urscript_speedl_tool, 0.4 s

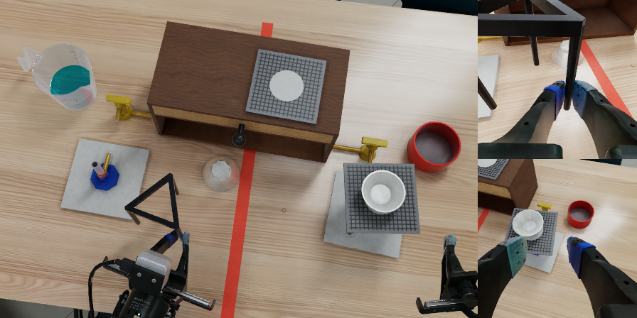R 263 649 118, -9 50 86, 99 0 10, 35. L -84 829 156, 35 26 90, 93 -1 -36, 7. Camera 899, 0 95 31, 100 0 0

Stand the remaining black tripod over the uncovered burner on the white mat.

speedl(in_tool([0.000, 0.000, 0.000, 0.00, 0.00, 0.00]), a=5) # right
rq_move(156) # right
speedl(in_tool([0.121, -0.244, 0.005, -0.51, 0.01, 0.14]), a=5) # left
rq_move(255) # left
